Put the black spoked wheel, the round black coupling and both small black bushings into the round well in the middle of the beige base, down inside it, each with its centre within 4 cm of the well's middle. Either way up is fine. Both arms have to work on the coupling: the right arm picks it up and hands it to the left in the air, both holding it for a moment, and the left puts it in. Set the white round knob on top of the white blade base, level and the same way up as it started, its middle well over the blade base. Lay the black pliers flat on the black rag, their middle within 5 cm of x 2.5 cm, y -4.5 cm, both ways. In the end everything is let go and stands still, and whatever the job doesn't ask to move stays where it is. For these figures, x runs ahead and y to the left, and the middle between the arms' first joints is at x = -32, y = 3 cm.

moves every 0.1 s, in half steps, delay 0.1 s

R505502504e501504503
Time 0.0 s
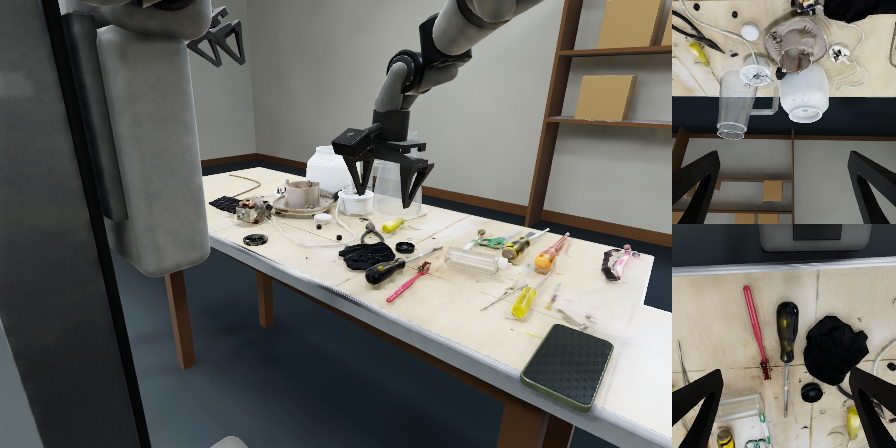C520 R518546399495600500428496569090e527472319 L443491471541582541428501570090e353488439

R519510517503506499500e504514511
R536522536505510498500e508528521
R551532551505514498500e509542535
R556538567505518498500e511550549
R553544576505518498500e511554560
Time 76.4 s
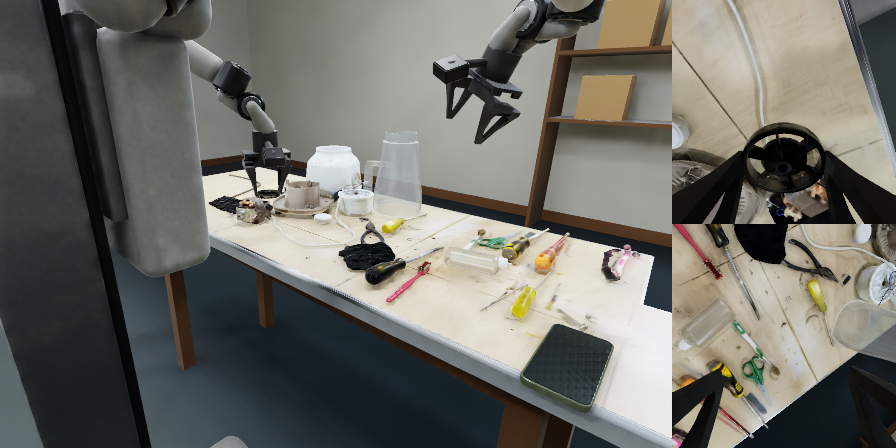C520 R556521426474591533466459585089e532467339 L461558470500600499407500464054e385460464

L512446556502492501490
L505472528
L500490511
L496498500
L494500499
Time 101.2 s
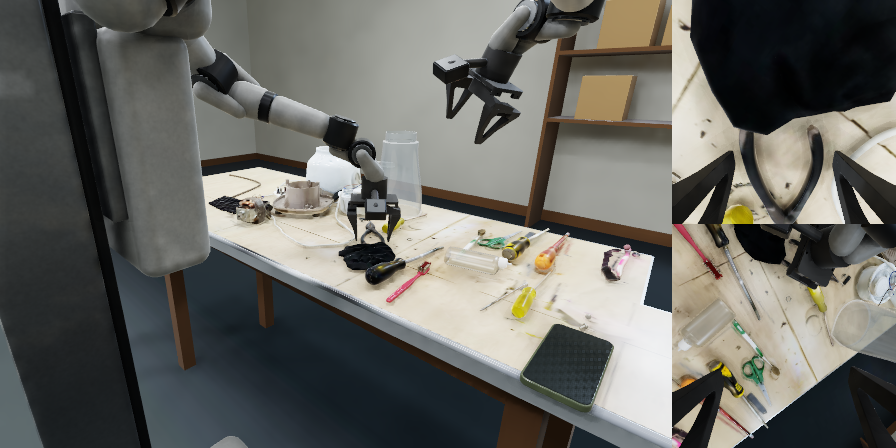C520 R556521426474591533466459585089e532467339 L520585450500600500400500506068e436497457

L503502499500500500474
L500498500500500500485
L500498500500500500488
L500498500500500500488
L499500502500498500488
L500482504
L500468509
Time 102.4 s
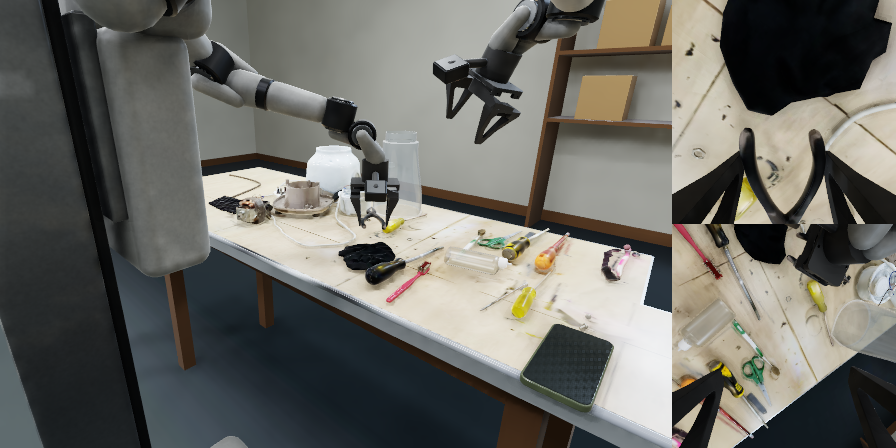C520 R556521426474591533466459585089e532467339 L519574447500600500400500510055e434492460

L488482482502508501490
L495486498502502501490
L496486498503502499490
L498486495501504498490
L498488495
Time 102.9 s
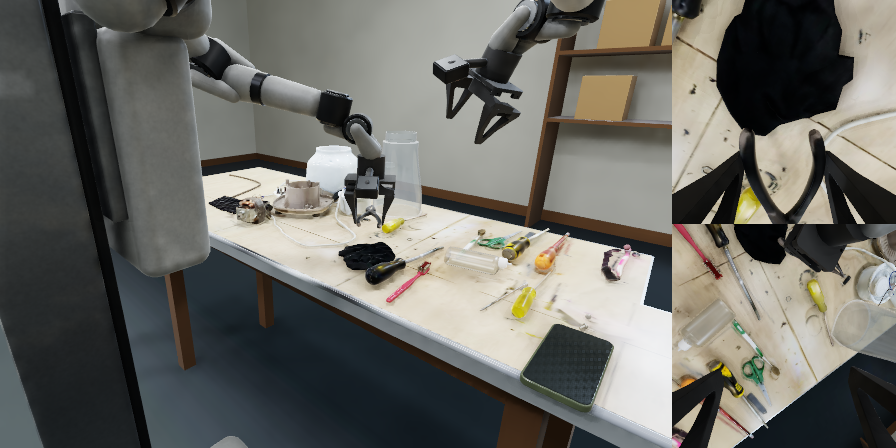C520 R556521426474591533466459585089e532467339 L516571441499600500401499517055e432490461

L497488497500502500490
L498488495500504500490
L500488496
L500490500
L500492504
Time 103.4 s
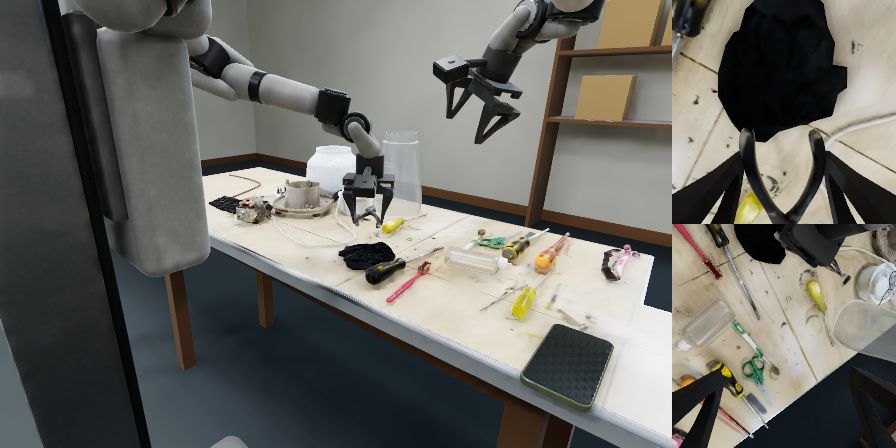C520 R556521426474591533466459585089e532467339 L516570439500600499402500519055e431490461

L500492504
L502492505
L501494503
hold
hold
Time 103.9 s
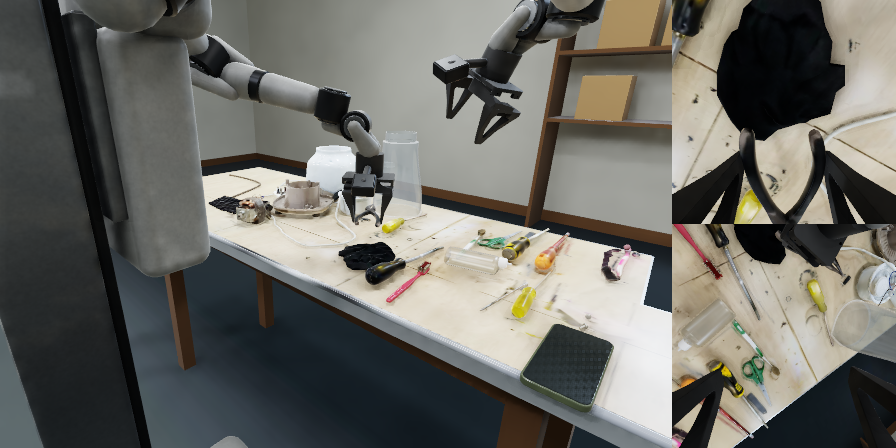C520 R556521426474591533466459585089e532467339 L516570439499600499402499520055e431489461

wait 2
L494500480501508498490
L486502457501518498490
L480504436500526500490
L481502430500528500490
L489498447501524498490
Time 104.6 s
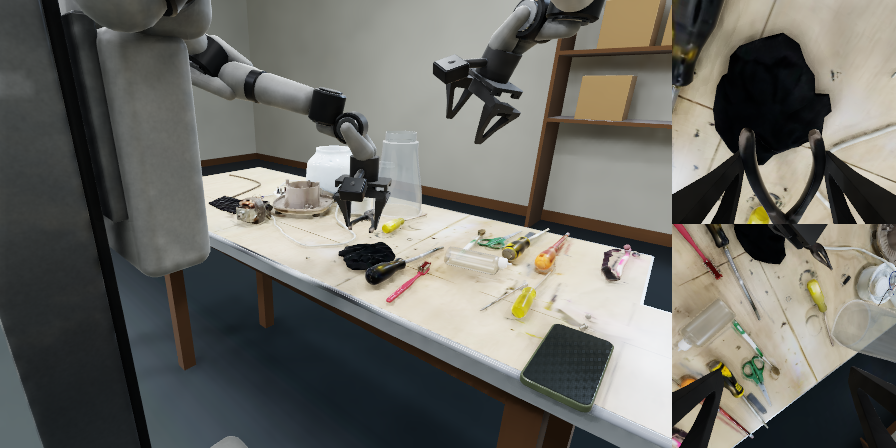C520 R556521426474591533466459585089e532467339 L511571431498600499405498531055e431489461

L491500441502526496490
L489506436502528496490
L491506448499520497490
L500520465497508497490
L508538486
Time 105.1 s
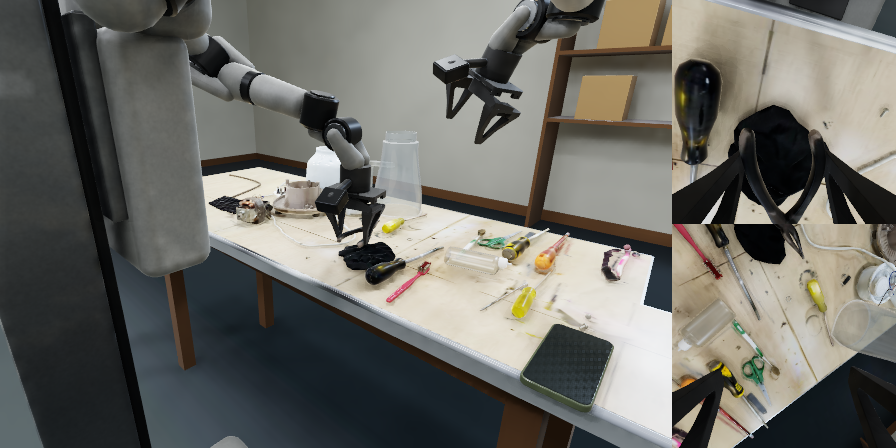C520 R556521426474591533466459585089e532467339 L508572418499600501412499548055e432490460

L503550488
L497550488
L501538492
L506532492
L506518492498502499514
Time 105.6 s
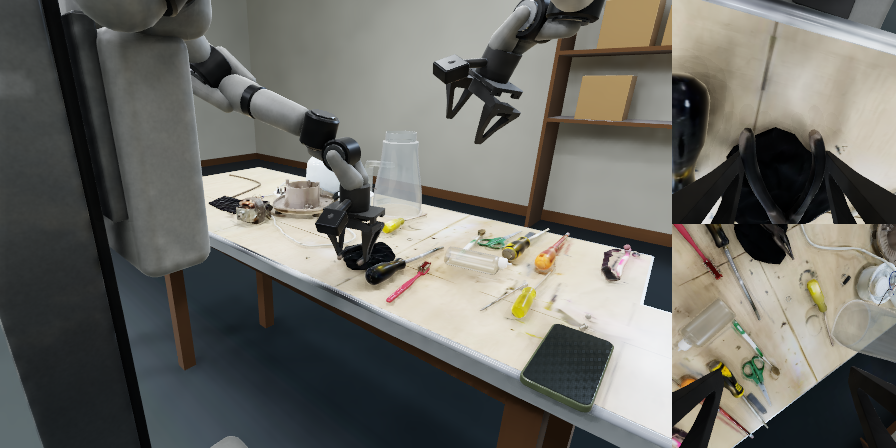C520 R556521426474591533466459585089e532467339 L508582418499600501412499548055e433494458

L504508491500502500513
L504504491498502499510
L502506495
L499482497
L501456498
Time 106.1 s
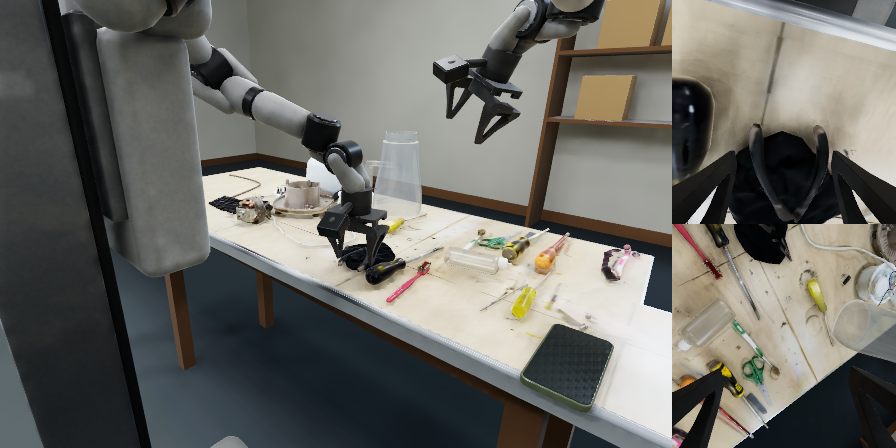C520 R556521426474591533466459585089e532467339 L508582417500600500413500549066e434493458

L501428498500500500506
L503416508503498499506
L500408509502498501515
L499404508500498500512
L500414509501498498514
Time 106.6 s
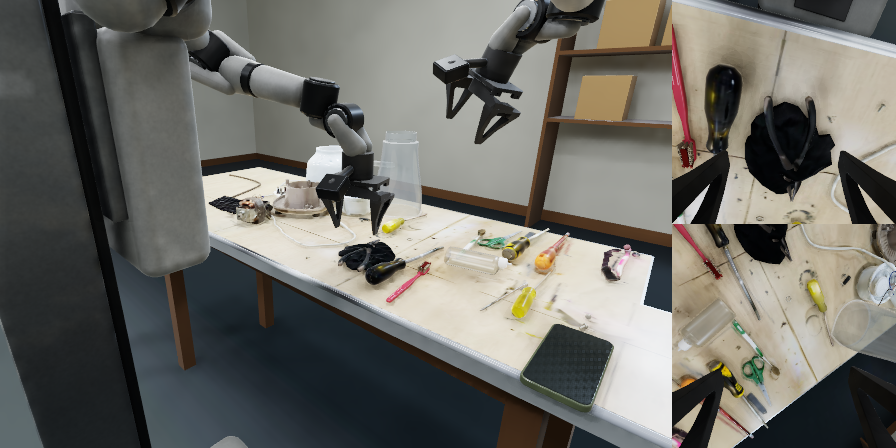C520 R556521426474591533466459585089e532467339 L509560416500600499413500549082e433485461

L499430508502498501508e497444512
L496466505501498503505e502464505
L499486506
L496504500
L496506500
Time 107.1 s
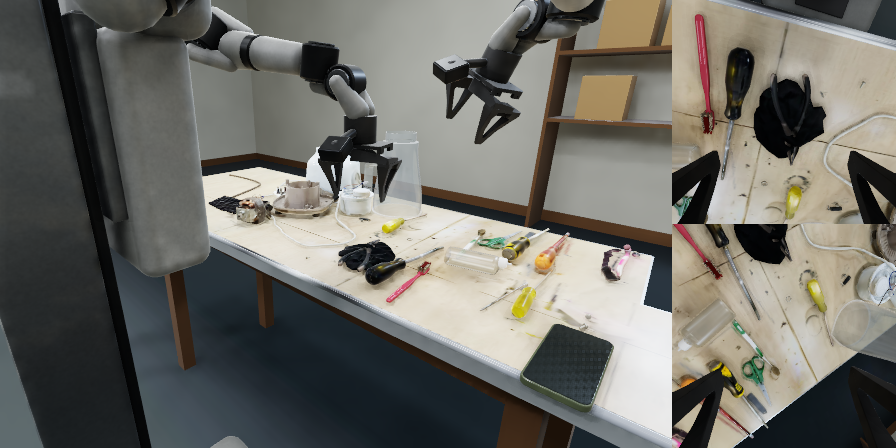C520 R556521426474591533466459585089e532467339 L509551417500600500413500549089e432477463

L496506500
L496506500
L496506500
L496504498
hold
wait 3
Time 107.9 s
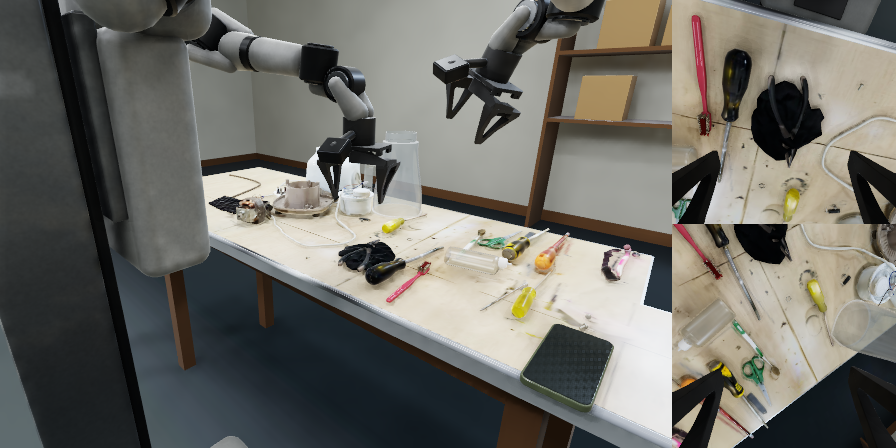C520 R556521426474591533466459585089e532467339 L509551417500600500412500548089e432477463

hold
hold
hold
hold
hold
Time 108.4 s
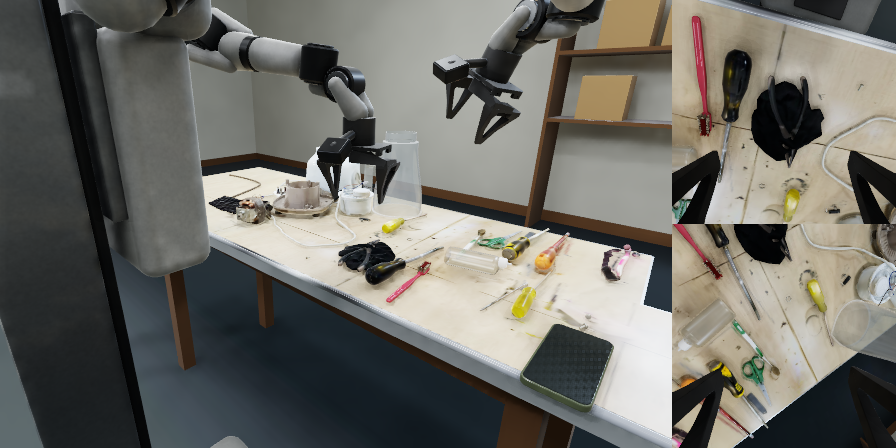C520 R556521426474591533466459585089e532467339 L509551417500600500412500548089e432478463

hold
hold
hold
hold
hold
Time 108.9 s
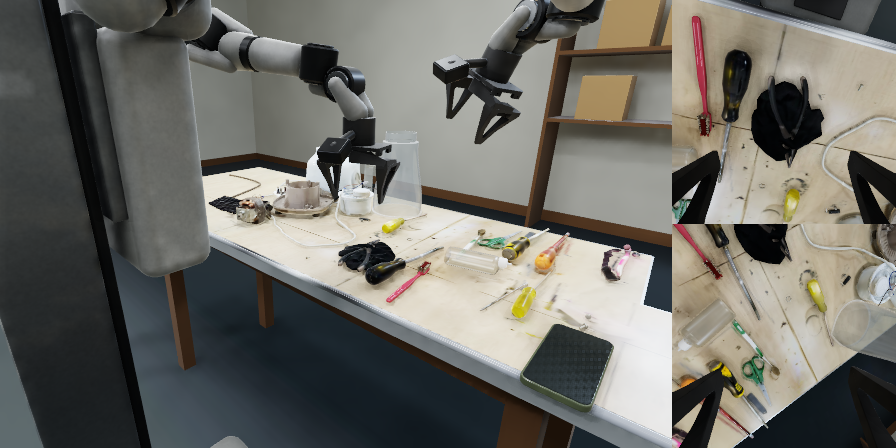C520 R556521426474591533466459585089e532467339 L509551417500600500412500548089e432478463

done
